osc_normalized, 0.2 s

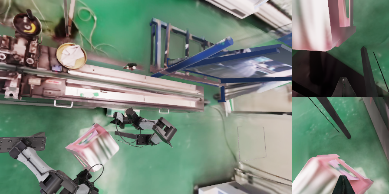R 130 -108 -27, -13 75 -64, 92 -15 -37, 0. L -226 64 -113, 17 -5 -98, -60 78 -14, 0. Camera 122 209 1100, 18 -46 -87, 1 -88 47

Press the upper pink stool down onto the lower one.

[-0.062, -0.051, -0.135, -0.134, 0.056, -0.032, 1.00, 0.004, 0.007, -0.004, 0.011, -0.011, 0.000, 1.00]
